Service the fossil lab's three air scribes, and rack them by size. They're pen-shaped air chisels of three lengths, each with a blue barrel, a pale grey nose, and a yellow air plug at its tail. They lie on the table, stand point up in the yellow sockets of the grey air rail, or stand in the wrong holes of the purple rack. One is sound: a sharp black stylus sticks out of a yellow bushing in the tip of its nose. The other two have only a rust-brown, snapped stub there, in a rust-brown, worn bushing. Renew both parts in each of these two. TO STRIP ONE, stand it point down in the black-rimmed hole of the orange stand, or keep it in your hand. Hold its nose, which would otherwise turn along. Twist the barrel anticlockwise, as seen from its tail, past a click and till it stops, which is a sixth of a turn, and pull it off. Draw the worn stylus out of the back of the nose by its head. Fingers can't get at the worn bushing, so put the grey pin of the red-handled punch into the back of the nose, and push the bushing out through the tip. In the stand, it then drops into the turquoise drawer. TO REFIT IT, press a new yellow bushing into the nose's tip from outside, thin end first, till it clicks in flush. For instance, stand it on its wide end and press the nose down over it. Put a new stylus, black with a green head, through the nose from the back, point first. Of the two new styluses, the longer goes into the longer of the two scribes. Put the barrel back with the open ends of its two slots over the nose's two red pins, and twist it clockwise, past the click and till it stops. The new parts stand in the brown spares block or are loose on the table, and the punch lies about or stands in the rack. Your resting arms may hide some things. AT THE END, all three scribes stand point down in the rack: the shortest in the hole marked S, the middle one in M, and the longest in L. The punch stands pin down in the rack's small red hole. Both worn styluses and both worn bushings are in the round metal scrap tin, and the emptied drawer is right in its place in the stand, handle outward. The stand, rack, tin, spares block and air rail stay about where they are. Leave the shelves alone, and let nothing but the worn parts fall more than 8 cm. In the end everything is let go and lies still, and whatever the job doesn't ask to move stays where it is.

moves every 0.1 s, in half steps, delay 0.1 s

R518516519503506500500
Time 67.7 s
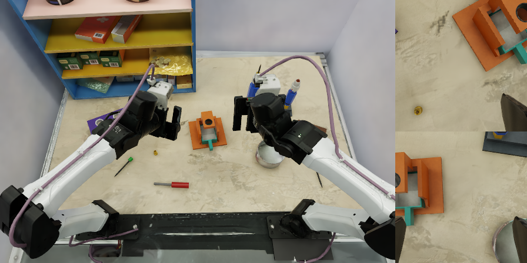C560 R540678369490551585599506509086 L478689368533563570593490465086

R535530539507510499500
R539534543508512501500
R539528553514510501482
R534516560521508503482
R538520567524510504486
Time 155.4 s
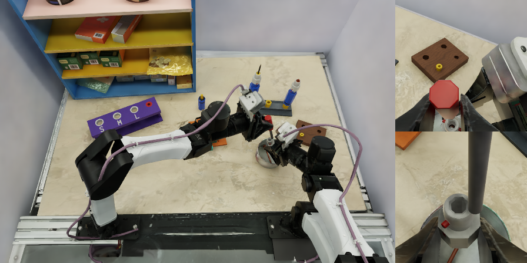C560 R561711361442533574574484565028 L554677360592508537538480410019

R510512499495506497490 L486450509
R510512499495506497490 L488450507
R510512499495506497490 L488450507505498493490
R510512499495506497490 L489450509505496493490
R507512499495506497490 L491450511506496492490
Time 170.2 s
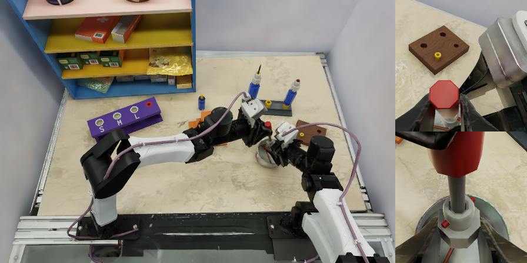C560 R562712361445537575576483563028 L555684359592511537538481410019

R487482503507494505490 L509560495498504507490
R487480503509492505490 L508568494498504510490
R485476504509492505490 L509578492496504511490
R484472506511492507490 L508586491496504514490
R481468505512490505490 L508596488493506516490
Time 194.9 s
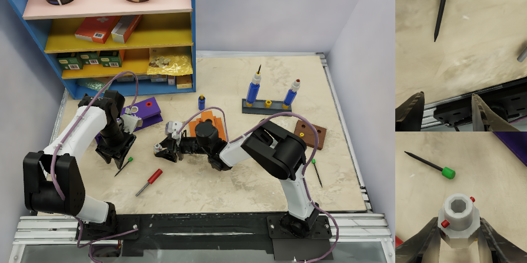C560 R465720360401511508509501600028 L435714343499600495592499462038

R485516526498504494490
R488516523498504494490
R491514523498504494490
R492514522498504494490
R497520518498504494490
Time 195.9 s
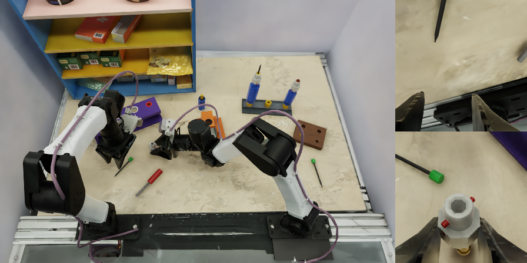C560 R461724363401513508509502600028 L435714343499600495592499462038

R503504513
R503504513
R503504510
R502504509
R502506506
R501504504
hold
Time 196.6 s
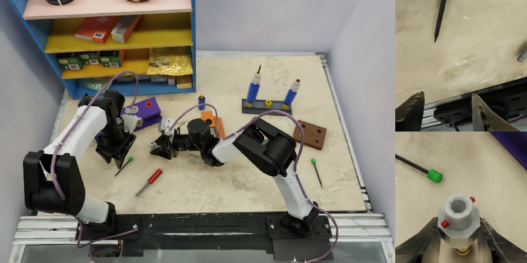C560 R461724364401514509509503600028 L435714343499600495592499462038

hold
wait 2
R501502502
R501506504501498502490
R500504503
hold
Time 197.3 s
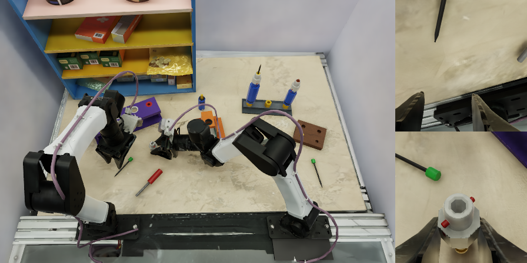C560 R461725364402515509510503599028 L435714343499600495592499462038

R500498500
R499496498504496505490
R499500498504496505490
R499502498504496505490
R497500497504496505490
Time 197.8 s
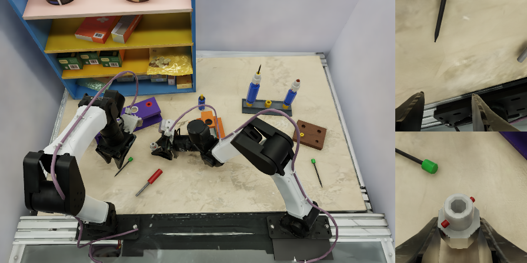C560 R461728364402516510510503599028 L435714343499600495592499462038

R497496497504496505490
R496496498504496507490
R496496498504496507490
R496500498504496507490
R497500497502496506490
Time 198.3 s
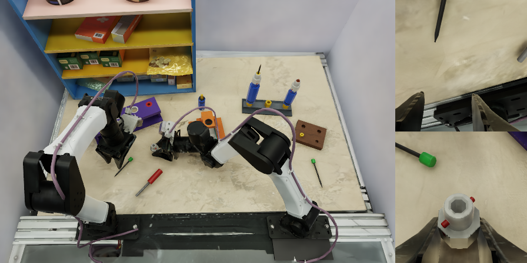C560 R461730365402516510510503599028 L435714343499600495592499462038

R497502497502496506490
R499506496
R499512496
R501518494
R503516495
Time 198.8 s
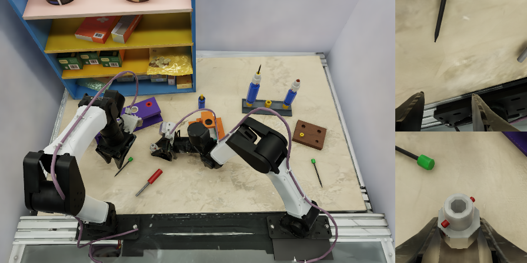C560 R460730365401513510510501600028 L435714343499600495592499462038

R505518493
R506518492
R506518492
R506518492496498495490
R506518492496498495490
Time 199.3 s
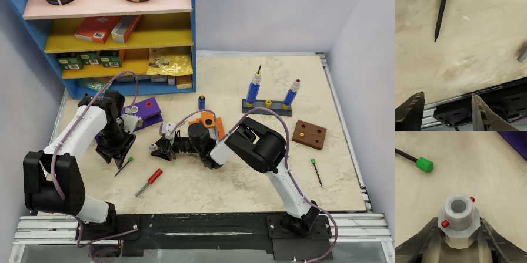C560 R460730365401512509509500600028 L435714343499600495592499462038

R506518492496498495490
R506516492496498495490
R506516492496498495490
R506516492496500495490
R506516492496500495490
R506516492496500495490
R506516492496500495490
R508516494496500495490
R508516494
R506516495
R506514495
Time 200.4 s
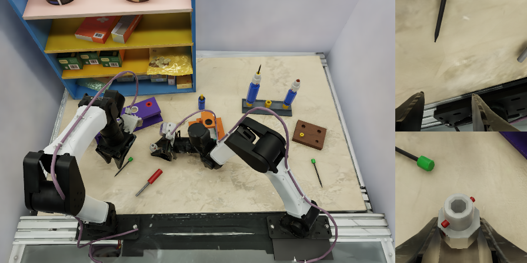C560 R460731365401512509509500600028 L435714343499600495592499462038

R503508497
R503508497
R500500500500500500490
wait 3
R500488500 L508512522507506499500
R500478500 L515520540512510495500
R500472500 L519526554516512494500
R500472500 L516522547515510496500
R500472500 L517522543516512494494
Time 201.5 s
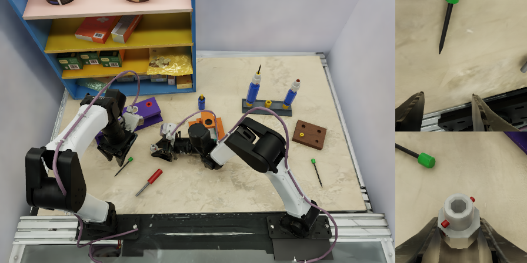C560 R460731365401513509509501600028 L435716347499600497592500460038

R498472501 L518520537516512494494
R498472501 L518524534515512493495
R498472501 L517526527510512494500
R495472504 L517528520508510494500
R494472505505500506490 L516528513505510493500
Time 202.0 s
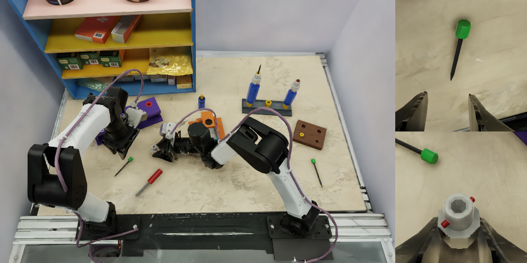C560 R461731364402516509509503600028 L436718353500600507590503456032

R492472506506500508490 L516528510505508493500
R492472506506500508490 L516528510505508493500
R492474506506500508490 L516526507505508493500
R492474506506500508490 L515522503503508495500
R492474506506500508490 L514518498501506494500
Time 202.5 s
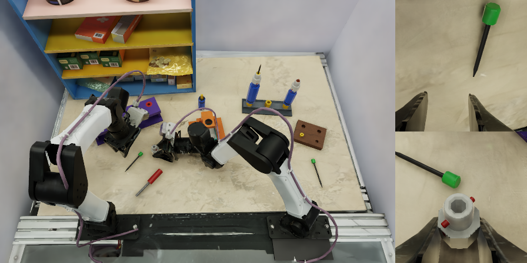C560 R462731364402517508509504600028 L437720356501599510588504453032

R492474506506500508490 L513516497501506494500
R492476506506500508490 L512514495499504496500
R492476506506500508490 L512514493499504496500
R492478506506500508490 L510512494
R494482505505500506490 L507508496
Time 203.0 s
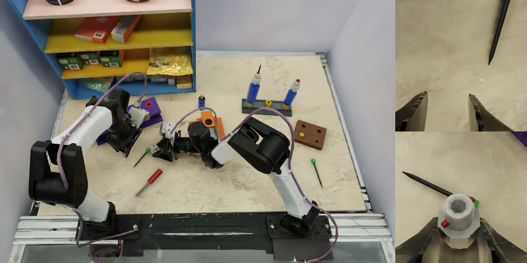C560 R461730364402515509509503600028 L438722356503599511587503452032

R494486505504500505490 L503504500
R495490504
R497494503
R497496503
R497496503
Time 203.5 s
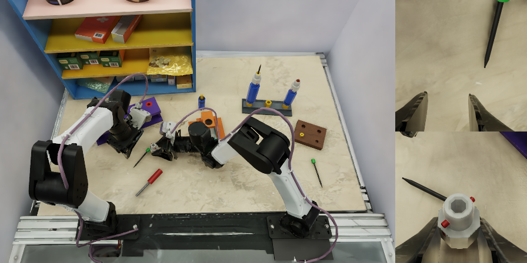C560 R461729364401513509509501600028 L439723356504599511587502451032

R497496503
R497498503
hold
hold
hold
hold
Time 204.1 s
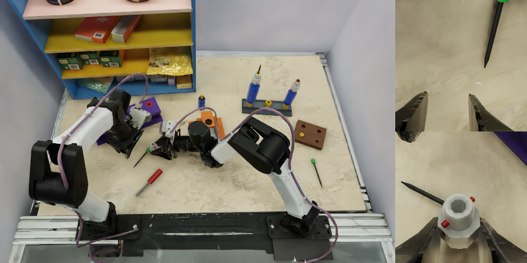C560 R460728365401513509509501600028 L439723356504599511587502451032

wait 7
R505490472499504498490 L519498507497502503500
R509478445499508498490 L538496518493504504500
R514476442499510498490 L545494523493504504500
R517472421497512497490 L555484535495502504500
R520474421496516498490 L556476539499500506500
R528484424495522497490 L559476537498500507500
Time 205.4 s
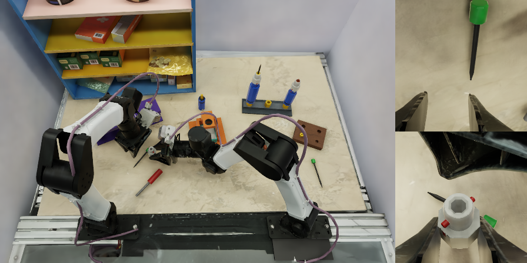C560 R461721356401512510510498599028 L445724358503600505584500446032

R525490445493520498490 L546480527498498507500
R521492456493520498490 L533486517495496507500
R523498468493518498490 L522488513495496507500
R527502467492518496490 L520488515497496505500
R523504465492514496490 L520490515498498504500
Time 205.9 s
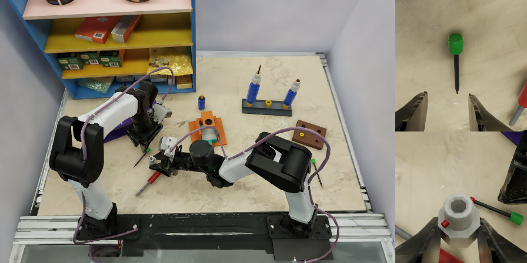C560 R463716346402512518517498598028 L453724362500600501582500443032

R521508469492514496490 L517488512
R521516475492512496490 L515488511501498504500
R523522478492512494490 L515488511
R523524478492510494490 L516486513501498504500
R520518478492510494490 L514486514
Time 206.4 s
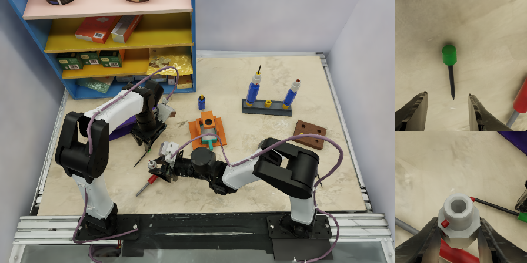C560 R463712341403510522522498598028 L455725363499600499582500442032

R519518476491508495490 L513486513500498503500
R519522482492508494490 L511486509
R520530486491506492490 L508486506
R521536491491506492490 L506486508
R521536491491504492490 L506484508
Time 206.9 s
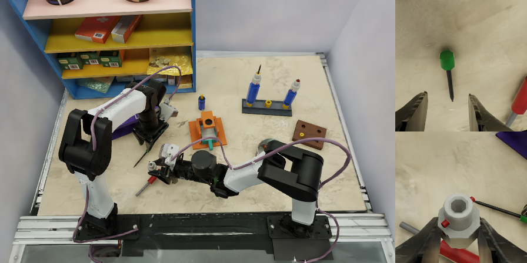C560 R464710339403509524524498597028 L456725364499600498581500442032

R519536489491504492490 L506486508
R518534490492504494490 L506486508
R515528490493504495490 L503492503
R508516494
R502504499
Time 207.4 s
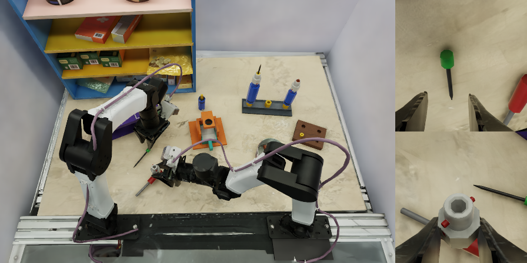C560 R466714338404513525525500597028 L457723365498600499582501443032

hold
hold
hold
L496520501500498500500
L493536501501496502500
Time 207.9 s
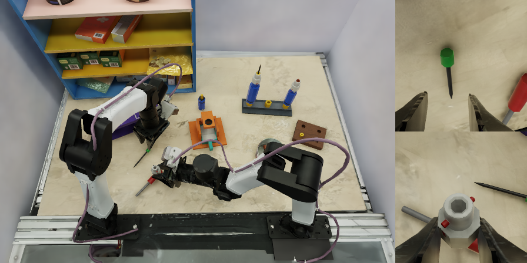C560 R466714338404513526526501597028 L457723365498600499582501443032

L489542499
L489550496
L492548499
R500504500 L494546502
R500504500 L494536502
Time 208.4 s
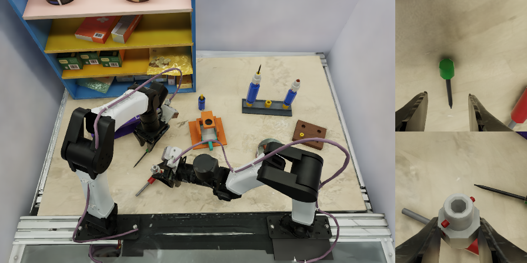C560 R466714338404513526526501597028 L457728364497600498582502443032

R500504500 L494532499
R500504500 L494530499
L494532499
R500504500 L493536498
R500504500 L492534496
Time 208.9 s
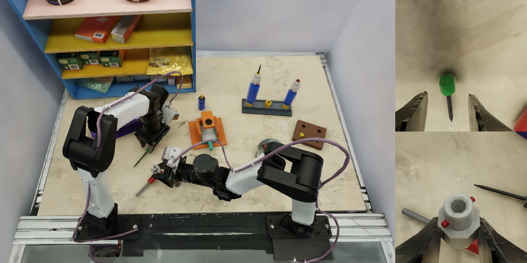C560 R466714338404513526526501597028 L457732365497600499582502443032

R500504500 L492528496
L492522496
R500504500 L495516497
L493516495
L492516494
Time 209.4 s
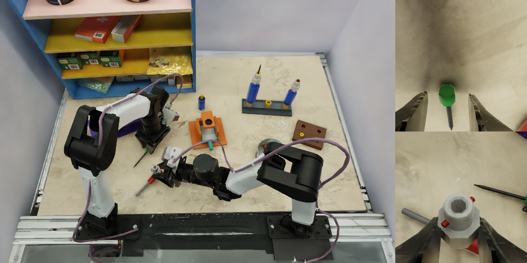C560 R466714338404513526526501597028 L457734365497600500582502443032

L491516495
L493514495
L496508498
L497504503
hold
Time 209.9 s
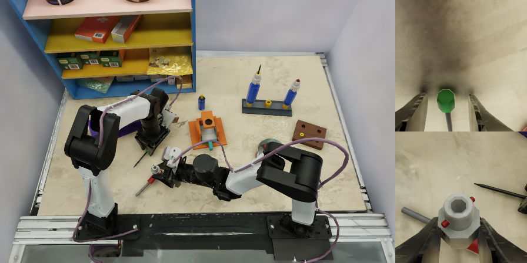C560 R466714338404513526526501597028 L457736364497600499583502444032

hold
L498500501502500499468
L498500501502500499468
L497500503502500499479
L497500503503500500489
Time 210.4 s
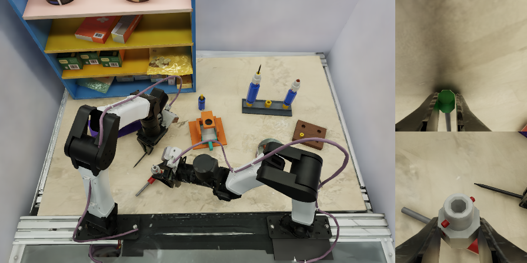C560 R466714338404513526526501597028 L457736364498600498583501444012

L497500503503500500489
L497500503501500502489
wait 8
R524482501494496505490 L497486503
R548464502489494512490 L497472503
R554462502489494512490 L497470503
R561434501487492519490 L501462502505504493490
R559412495488488526490 L505452503510508487490
R568412488485484526490 L511444501513510478490
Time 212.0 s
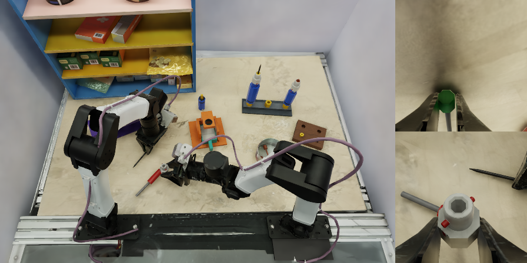C560 R474713339404512524525506597028 L456735364497600499584501445012

R585408484483478527490 L528424493518518469490
R597404482482476528490 L547412484521524459490
R609402474482472525490 L570392478524528451490
R611402467482468523490 L585376474526530447490
R576434466486470514490 L586378472524528451490
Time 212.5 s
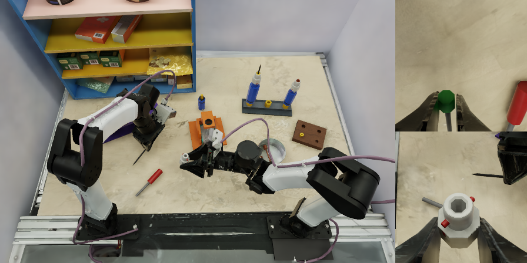C560 R491696340402497517516516597028 L459723363514599509580495440012

R540476464484476503490 L586388465519528458490
R512518467482482494490 L579400460512526464490
R503532472481486490490 L560422466505522472490
R505530481484492490490 L561414470508518472490
R503526485487494490490 L563402473513518471490
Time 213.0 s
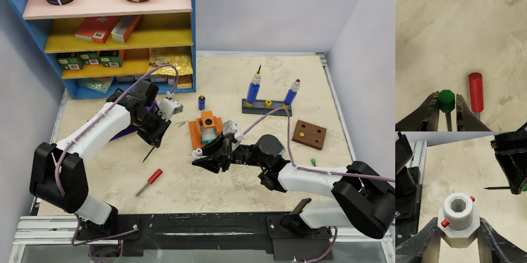C560 R498687338401489508506518598028 L469709359533593517571487431012

R502524490489496493490 L572386471517518467490
R502516493493498495490 L565396475514516470490
R500506497 L563396473513514468490
L564398470510514471490
L570390465510516468490
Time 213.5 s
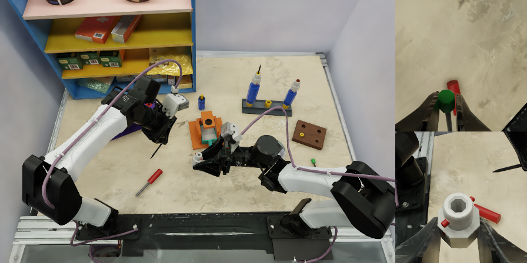C560 R499690336400493506505523597028 L477697356545587521565484426012

R500496503 L560400468510514471490
R500496503 L558396467513514468490
R500496503 L559394464513514468490
R500496503 L569384461514516467490
R500496503 L560394466514516470490
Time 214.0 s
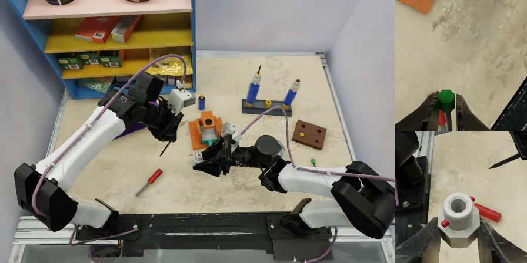C560 R499690336400494506505524597028 L485686353555580522559481421012

R500496503 L558392467513516468490
R500496503 L557392465514516467490
R498496501 L567382462516516463490
R500496500 L559392464516516466490
R500496503 L560384466518516462490
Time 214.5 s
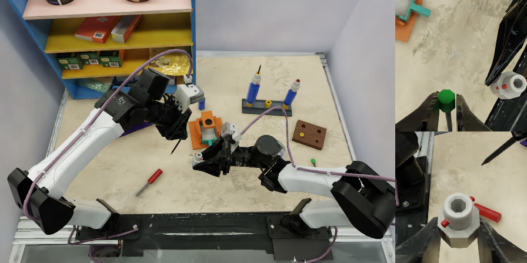C560 R499690336400494506505524597028 L493675348565573522552479417012

R500496500 L562378469522518458490
R500496500 L568372466523520455490
R500496500 L570366462527524449490
R500496500 L564368465529524444490
R500496500 L554380471527522449490
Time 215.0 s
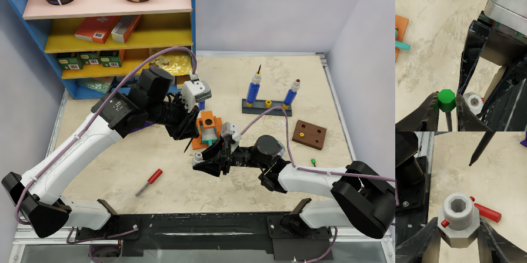C560 R499690336400494506505524597028 L502664345576561522543478412012

L544398471529524447490
L538420474529526447490
L527450473522522458490
L519460476519518466490
L512458480517514473490
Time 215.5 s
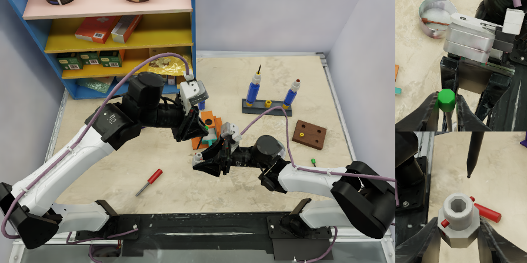C560 R499690336400494506505524597028 L506658342589541521531479407013

L509464482513510478490
L506468482512510483490
L503470482510508484490
L503472482510508484490
L500474482511508485490
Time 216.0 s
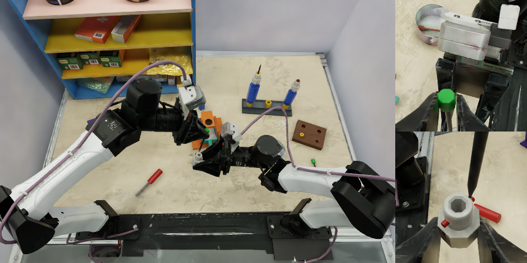C560 R499690336400493506505523597028 L507660341591537520528480406013

L502470483511508485490
L503466485510508487490
L504468486508508488490
L504468486508508488490
L504468486508508488490
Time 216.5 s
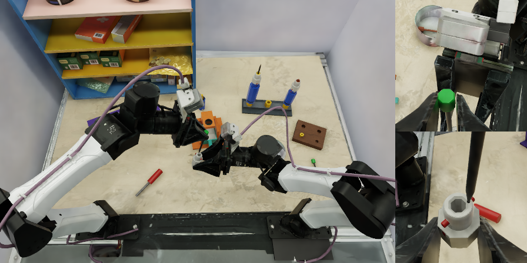C560 R499690336400493506505523597028 L506660340591535520528481406013

L504468486507508489490
L503468487507506489490
L504474492506504492490
L503480495503502495490
L503490497
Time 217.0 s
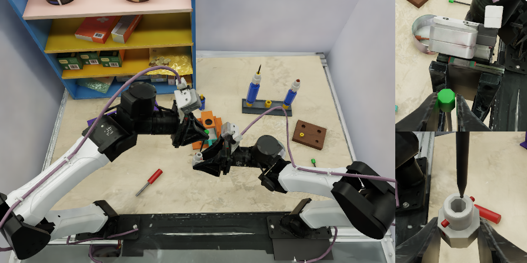C560 R499690336400493506505523597028 L506657339593530519525482405013

hold
hold
hold
hold
hold
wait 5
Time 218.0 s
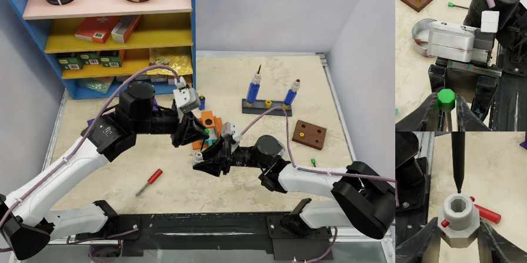C560 R499690336400493506505523597028 L507656339594529518524482405013

L500506503
L500506503
L500504503
hold
hold
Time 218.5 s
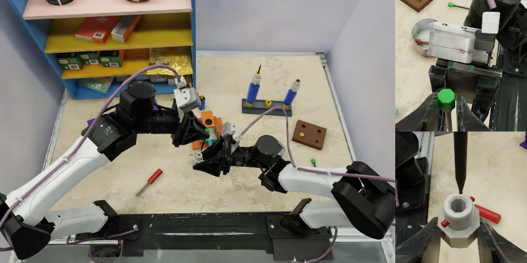C560 R499690336400493506505523597028 L507656339594530518524482405013

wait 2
L499506496501502502490
L499510493
L498514488501502504490
L497520490
L497520490
L497518490
L497518490
L497518490
L498518488
L498518488
L497518490
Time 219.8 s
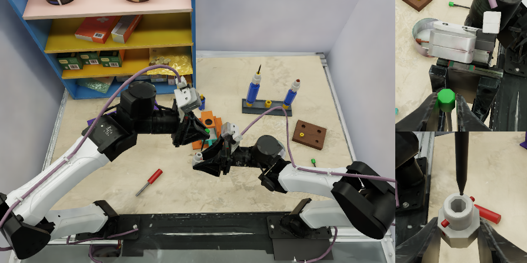C560 R499690336400493506505523597028 L507657339594530518525482405013

L495512494
L496506498
hold
hold
hold
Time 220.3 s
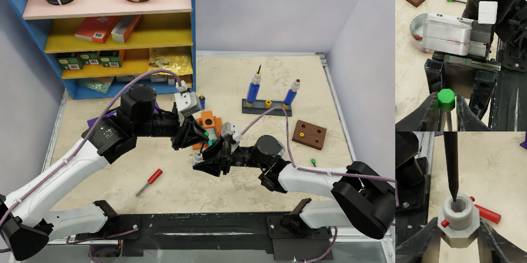C560 R499690336400493506505523597028 L506658338593531518524483404013

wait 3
L500502503
L501502507503500500490
L499502506
L499502506
L498504504
L498508504
L498510501
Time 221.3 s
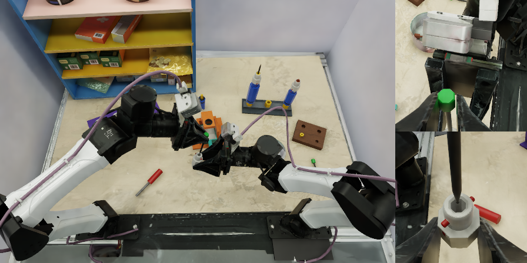C560 R499690336400493506505523597028 L506659338593532518524484404013

L498508501
L497504500
L498502501503500495490
L498502501505500493490
L500496503505500493490
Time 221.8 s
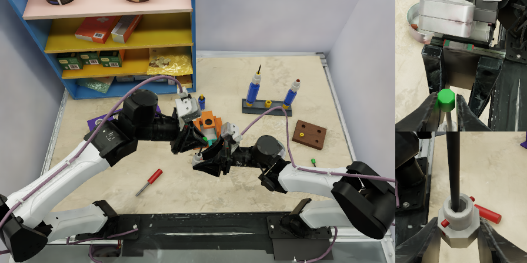C560 R499690336400493506504523597028 L505664337592534517524483404012

L500496503505500493490
L501496504505500493490
L500500503505500493490
L500498503505500493490
L500496503505500493490
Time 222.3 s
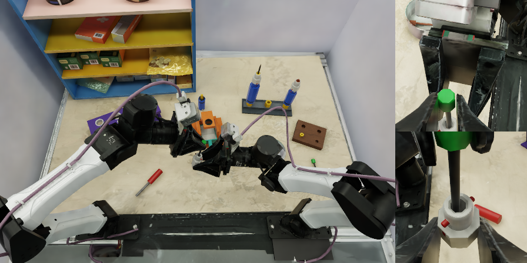C560 R499690336400493506504523597028 L505667336592534517524483404012

L498496504505500493490
L498500504505500493490
L501498504503500495490
L501498504503500495490
L503496503505500493490
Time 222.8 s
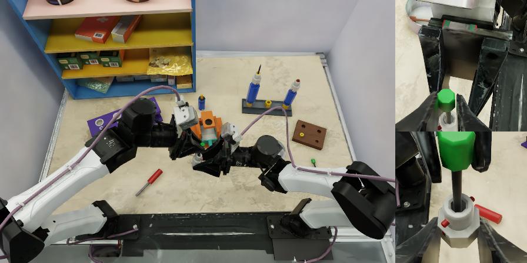C560 R499690336400493506504523597028 L504669336592534517524483405013

L501498502505500493490
L500500503505500493490
L500498503505500493490
L498502501503500495490
L500500503
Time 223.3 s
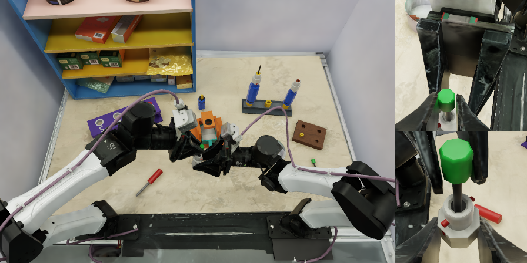C560 R499690336400493506504523597028 L503672335593533518524483404012

L498502501
L498506501
L497510500
L498506501
L498504501
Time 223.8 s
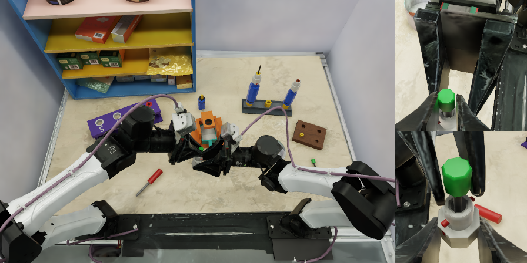C560 R499690336400493506504523597028 L503674335593533518524484404012

L496504501
L496508501
L497504500
hold
L500496503
